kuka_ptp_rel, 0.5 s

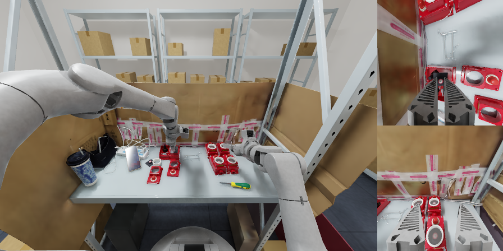R joints -71 -2 2 -130 2 -69 2, 500 -249 146, 87 0 -50, 0 -100 0, 119. L joints -30 15 129 -69 -49 39 -31, 557 122 73, 37 3 -93, -93 0 -37, 17. Base. Camera -118 26 618, 88 0 -48, 0 -100 0

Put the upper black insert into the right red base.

L: PTP_REL {A1 3.25, A2 -1.00, A3 -0.05, A4 2.62, A5 0.37, A6 -1.18, A7 1.50}
L: GRIP(30.1)
